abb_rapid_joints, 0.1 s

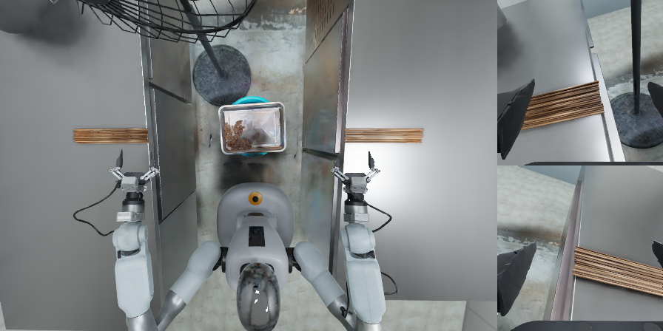R joints -28 -64 16 130 134 -9 7, 476 -336 881, 95 -5 -30, 5 -95 30, 92. L joints 27 60 -1 -120 -123 6 6, 478 437 880, 95 4 -31, -5 -96 -28, 92. Camera 530 20 1600, -14 2 -99, 0 -100 -2
T_ROB_R: MoveAbsJ [-28.5,-63.7,16.2,129.7,134.0,-8.6,7.3], vmax, fine, tool0;
T_ROB_R: g_MoveTo 92.2;
T_ROB_L: MoveAbsJ [26.7,59.9,-0.9,-120.1,-123.0,6.2,6.4], vmax, fine, tool0;
T_ROB_L: g_MoveTo 92.2;

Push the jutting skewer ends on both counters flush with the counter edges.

T_ROB_R: MoveAbsJ [-28.1,-63.3,16.5,129.7,133.8,-8.6,7.6], vmax, fine, tool0;
T_ROB_L: MoveAbsJ [26.4,59.9,-1.0,-120.2,-123.1,6.0,6.4], vmax, fine, tool0;
